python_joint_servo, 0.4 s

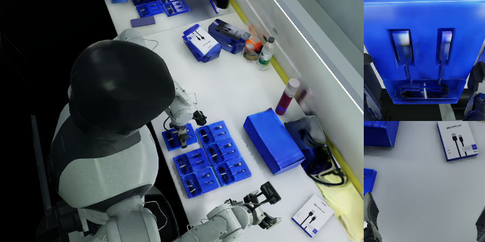R joints -89 -74 91 -127 -75 1 64, 458 -250 219, 82 10 -57, 14 -99 2, 120. L joints 19 -40 13 -107 -15 53 -40, 297 213 32, 0 1 -100, 0 -100 -1, 103. Camera 56 -435 1348, 18 47 -86, 94 -35 0
right.servo_j([-1.552, -1.296, 1.597, -2.224, -1.302, 0.014, 1.121])
right.gripper.move(0.120)
left.servo_j([0.340, -0.702, 0.221, -1.864, -0.264, 0.929, -0.694])
left.gripper.move(0.103)

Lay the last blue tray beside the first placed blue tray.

left.servo_j([0.344, -0.705, 0.212, -1.864, -0.268, 0.934, -0.690])
left.gripper.move(0.092)
